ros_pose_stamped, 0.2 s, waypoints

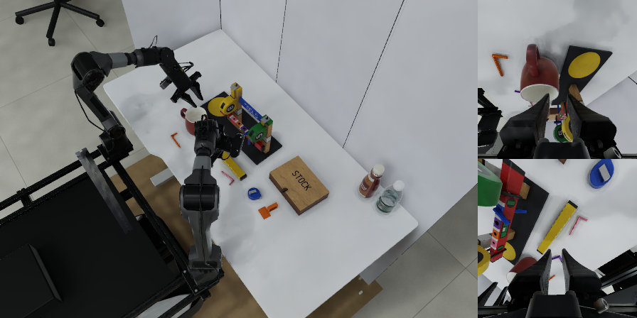R 241 -31 116, 25 13 -96, -76 -59 -28, 18. L 299 204 118, 27 -45 -85, 95 26 16, 30. Camera -151 -672 1291, 31 42 -85, 81 -59 0
right_pose: {position: {x: 0.2406, y: -0.0308, z: 0.1156}, orientation: {x: -0.888, y: 0.438, z: -0.087, w: 0.113}}
right_gripper: {position: 0.0180}
left_pose: {position: {x: 0.2989, y: 0.2036, z: 0.1176}, orientation: {x: 0.599, y: 0.754, z: -0.096, w: 0.253}}
left_gripper: {position: 0.0303}

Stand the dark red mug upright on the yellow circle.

right_pose: {position: {x: 0.2440, y: -0.0451, z: 0.0957}, orientation: {x: -0.855, y: 0.507, z: -0.024, w: 0.106}}
right_gripper: {position: 0.0169}
left_pose: {position: {x: 0.2988, y: 0.2035, z: 0.1147}, orientation: {x: 0.599, y: 0.755, z: -0.095, w: 0.249}}
left_gripper: {position: 0.0309}
